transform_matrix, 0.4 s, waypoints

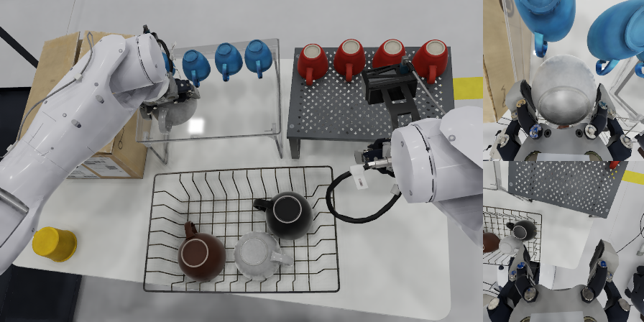R 412 -323 274, 42 7 -91, 16 -99 0, 105. L 583 102 156, 27 7 -96, 26 -96 1, 105. Camera 155 -209 887, 36 19 -91, 6 -98 -18
right matrix: 0.894 0.160 0.419 0.412 0.146 -0.987 0.066 -0.323 0.424 0.003 -0.906 0.274; gripper: 0.105
left matrix: 0.925 0.263 0.273 0.583 0.255 -0.965 0.067 0.102 0.281 0.008 -0.960 0.156; gripper: 0.105

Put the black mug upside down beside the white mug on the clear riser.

right matrix: 0.916 -0.094 0.390 0.405 -0.206 -0.945 0.255 -0.295 0.345 -0.314 -0.885 0.246; gripper: 0.107
left matrix: 0.944 0.195 0.267 0.573 0.189 -0.981 0.046 0.111 0.271 0.007 -0.963 0.212; gripper: 0.106
